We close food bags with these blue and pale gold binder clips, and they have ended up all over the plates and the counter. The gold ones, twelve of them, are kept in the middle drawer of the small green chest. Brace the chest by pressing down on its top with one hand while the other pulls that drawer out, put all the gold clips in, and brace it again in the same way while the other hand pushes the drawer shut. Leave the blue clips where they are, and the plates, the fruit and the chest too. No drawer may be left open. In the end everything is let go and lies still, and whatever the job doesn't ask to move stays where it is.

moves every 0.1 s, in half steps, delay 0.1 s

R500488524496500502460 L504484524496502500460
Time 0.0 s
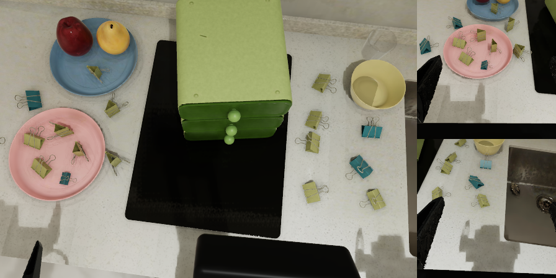C573 R596637243504535594600496497101 L428637256503531595600498498101

R499476548492498507460 L507468548492504503460
R496482562487498511460 L512462559486506501460
R489492567485494515476 L514464561486506501460
R489500567485498515489 L516466563488508501460
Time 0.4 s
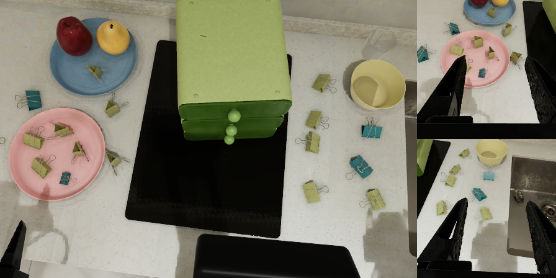C573 R595631252502535594600500498051 L430631264505536593600498495047

R483504567485496517500 L516468563488508503463
R471510566485492517500 L523472565490510503478
R463512567487490517500 L527474566490510501500
R460516563487492517500 L535480566490512501500
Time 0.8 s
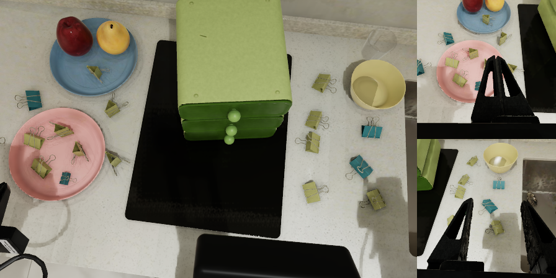C573 R592629266495539592599513500045 L434625278511543589599497489000

R460520559487494517500 L531480566490510503500
R452524556489494517500 L539486565490514503500
R450524554489494515500 L537488566490512503500
R443528548489492515500 L543494563490512503500
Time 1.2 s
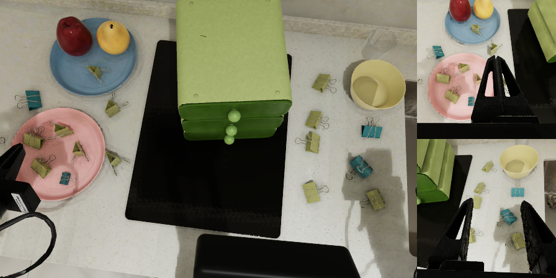C573 R585630276489541590597523501045 L439621289515548587599498485000

R443526546491494515500 L544494561490512503500
R441530540491494513500 L548498561490512503500
R438530536491492513500 L548500561490512505500
R434532531491492513500 L550504557490514505500
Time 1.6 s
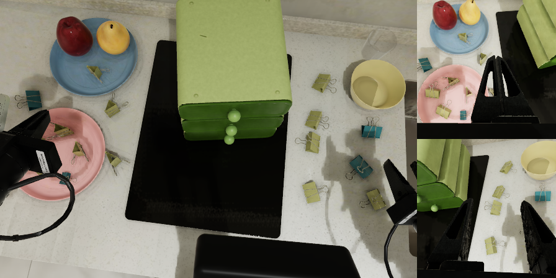C573 R575633285483543589594533503045 L448619301521553582597497477000

R434532529491494513500 L552504554492512505500
R430534525491494513500 L554506550494512502500
R429534523491494513500 L558508548492512503500
R429534519491494511500 L559512546492512505500
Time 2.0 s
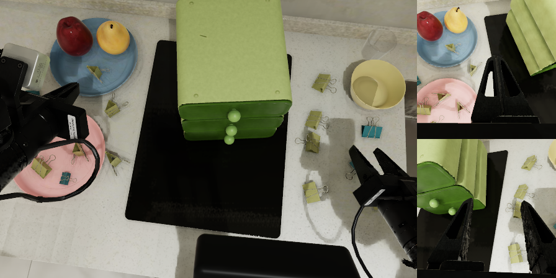C573 R564637291476544587591542504045 L457620311526557578595497470000

R431534515493494511500 L564512548492512505500
R429534511493494511500 L565514544492514505500
R428536507493494511500 L565514540494514504500
R426536505493494511500 L565516536494512504500
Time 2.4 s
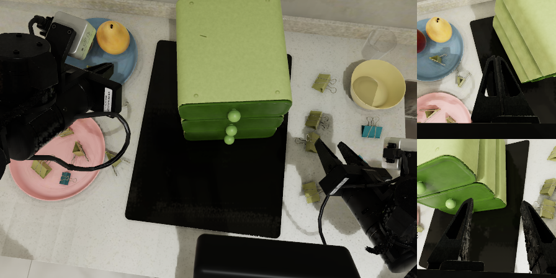C573 R552641295471544585587549504045 L469622320530562573593498463000

R426538503493494511500 L567518533494512504500
R426538501493494511500 L570520531494512504500
R428540499493496509500 L572520529494512504500
R430540499493496509500 L572522527494514504500
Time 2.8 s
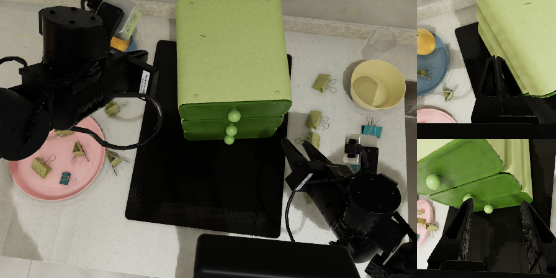C573 R539646296466544583582556504045 L481624326534565568590498457000

R430540497493494509500 L572522525496514506500
R456530497494496504500 L545514515498508504500
R462528499496496502500 L541512509498506502500
R462526501496498504500 L541512511496506502500
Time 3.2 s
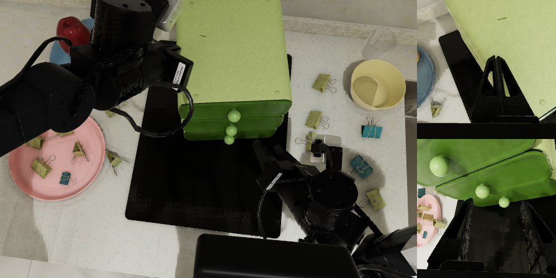C573 R528652297462545581580560504045 L492628330537568564587499451000

R460524501496498506500 L547510513498508502500
R474522498 L530514506498506504500
R480518501 L525510506
R480514507 L523506508500504502500
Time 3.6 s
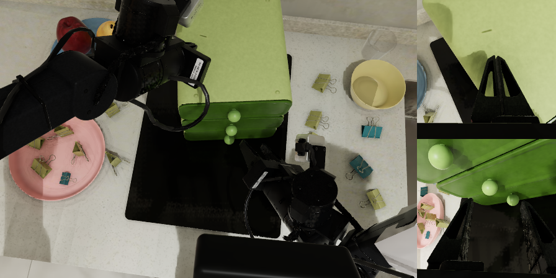C573 R523655298460545580578562504045 L498629332538569561586498448000

R482514507 L523504508
R484516505498500502500 L520510505498504502500
R486514503 L520508505
R488512505498498502500 L518506505
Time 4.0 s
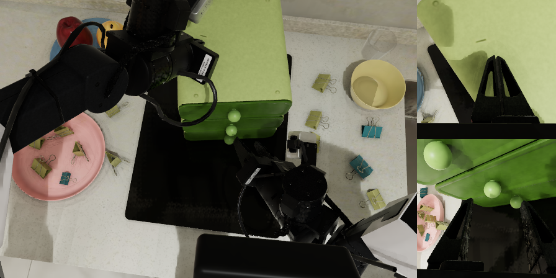C573 R521657299460544580578563504045 L501630334539569561585499448000

R488512505 L518506505500504502500
R488510505 L516506505
R492508501 L512506503
R496504498 L506504500
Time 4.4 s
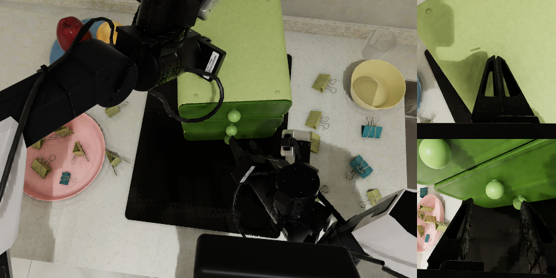C573 R519659300460544580578563504045 L504630335539570560585499447000

R498502498 L504504498
L504502498
L504502498
L504502498
L504502498
hold
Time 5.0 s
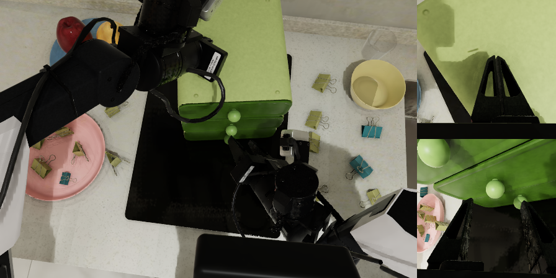C573 R518659300459544580577563504045 L504631335539570560584499446000

hold
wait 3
R487512519 L500516500
R477524540 L500534500
R481528541 L498544498
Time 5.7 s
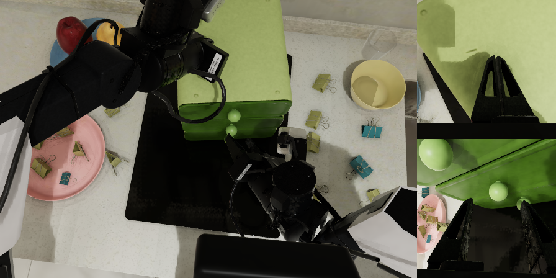C573 R516659302458544580577564505045 L505632335539569560584499446000

R488528531 L496542498
R495518516498500500460 L496530498
R499508508500500500460 L494528494494502504500
R502504504500502498471 L494528494492502505500
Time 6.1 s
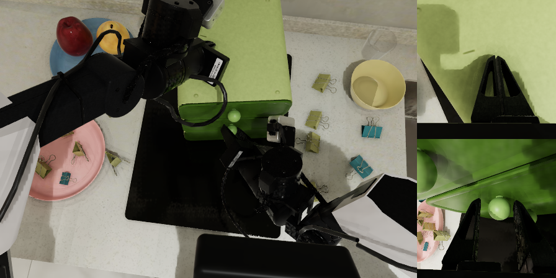C573 R514663307458544579577564504021 L505634336541567562584499446000

R500502502500502500479 L494528494492500505500
R501500484498498500479 L494528494492500505500
R502502466496496500479 L496528494492500505500
R504502448494496498490 L494526494494500504500
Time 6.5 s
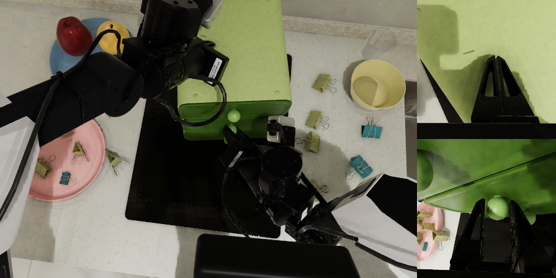C573 R514663307458544579576564505021 L505634336541567562584499445000

R505502435492494499490 L496526494494500506500
R505502429492494499490 L496524494494500504500
R505500429492494499490 L496524494494500504500
R505500429492494497490 L496524494494500504500
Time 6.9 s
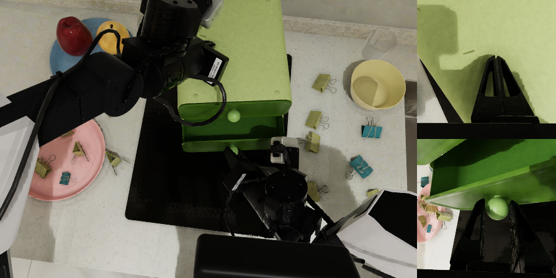C573 R515663295455547576576565504021 L505634336542567562584499445000

R505500429492492497490 L496524494494500504500
R505500429492492499490 L496524494494500504500
R505500429492492499490 L496524494494500504500
R505500427492492499490 L496524494494500504500
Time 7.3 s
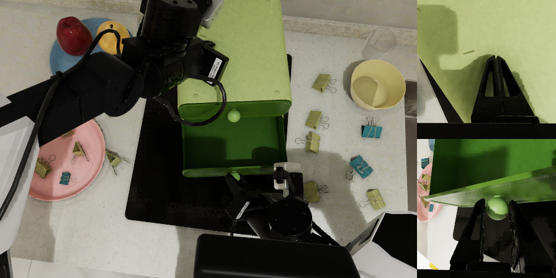C573 R515664283452551571576565504021 L505634336542567562584499445000

R503500428492492497490 L496524494494500504500
R502500444494494496490 L496524494494500504500
R501500460496494498490 L496524494494500504500
R500500474 L496524494494500504500
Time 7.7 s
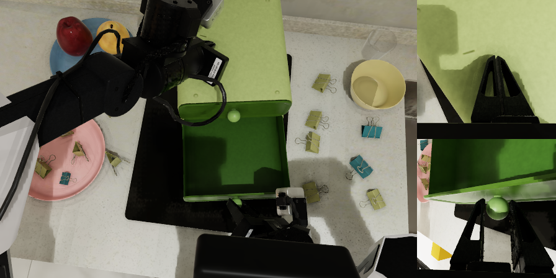C573 R516664271450555567576565504021 L505634336542567562584499445000

R503500484 L496524494494500504500
R501502488498498498519 L496524494494500504500
R501502492498498498519 L496524494494500504500
R516490473500496494516 L496498494494500504500
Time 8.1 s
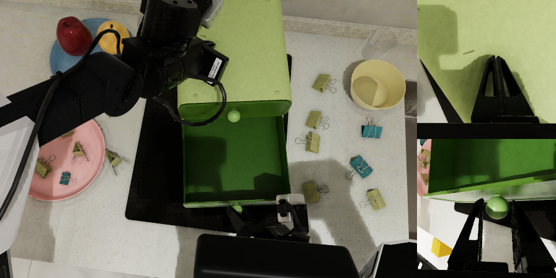C573 R516664269450556566577564504031 L505634336542567562584499445000

R529476456503492490500 L496470494492500505500
R549472462505486482500 L479466491494498504500
R563472480505482480500 L468462494500496500500
R570472501507484479489 L447470494502494498529
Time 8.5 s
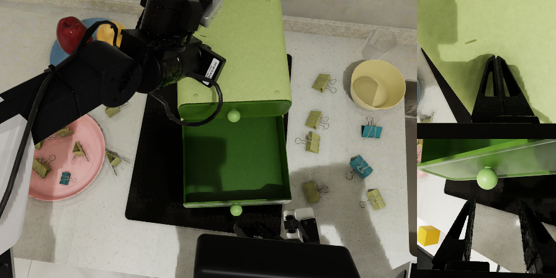C573 R522663262451561562583555511040 L503634334538573557583500445000

R575474515507486479489 L433478493502494496529
R576476527507486481494 L431488493500494496520
R575476535507486481500 L431498493500494498500
R573478543507486481500 L433504491500494500500
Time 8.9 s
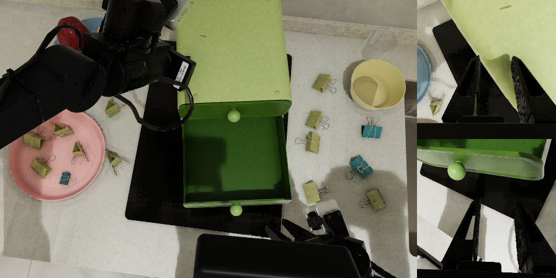C573 R535661263453568556588540526030 L491634331536575556585498448029

R570478549507486481500 L431514487498494502500
R566480557507488481500 L429526485494494504500
R564484560507488481500 L435516491498494500500
R561488564507486479500 L440500496504494498500
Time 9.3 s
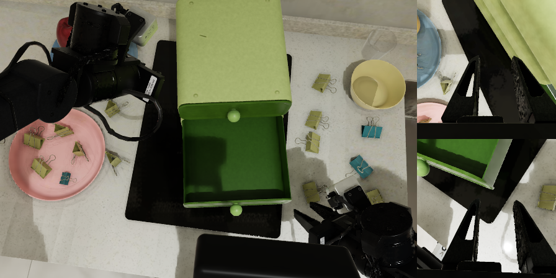C573 R547659270455574550588526540030 L477643327531580551587498450029

R559494564505486480500 L440498496506494498500
R555498566505484480500 L440504496504494498500
R553502566505484480500 L440506496502494498500
R547508567501484480500 L440504496504494500500
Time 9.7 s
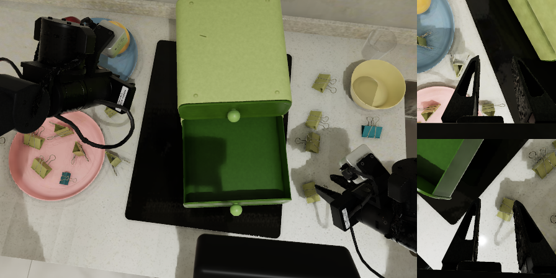C573 R558657284459578547582510556030 L463649324529583548588496453029

R543512567499482480500 L440506498504494500500
R539514569501480480500 L440506498504496500500
R537518570499480480500 L438508498504494502500
R533522568499478480500 L440508498504494502500
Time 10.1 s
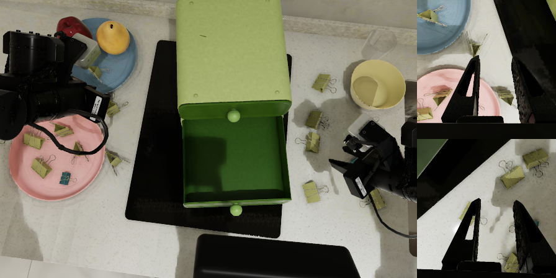C573 R564658295462582542574500567030 L452655321526585546589496455029

R531524568499478482500 L442510498504494500500
R527528566497478482500 L440510500504494502500
R523530567497478482500 L440512498504494502500
R519532567495478486500 L440514500504496502500
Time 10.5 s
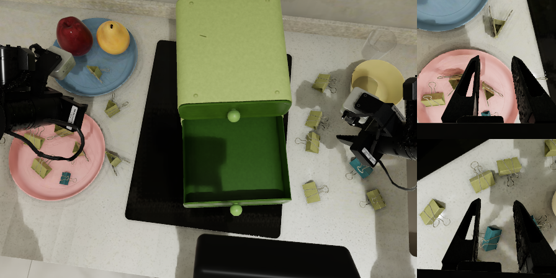C573 R569661308466587536561490579030 L440661318523587544591497459029

R519536567495480486500 L440516500504496502500
R517538567497490492500 L438516500504494504500
R515540565 L438516500504494504500
R512542563 L440516500504494504500
